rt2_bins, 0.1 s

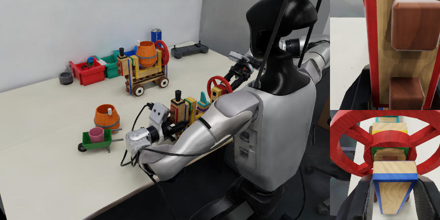R 219 -79 151, -1 86 -51, 100 1 0, 31. L 211 117 105, 2 -100 1, -100 -2 -1, 31. Camera -325 574 625, 67 -49 -57, -59 -81 0

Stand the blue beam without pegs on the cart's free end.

0 128 128 127 128 128 128 255 128 128 128 128 128 128 255
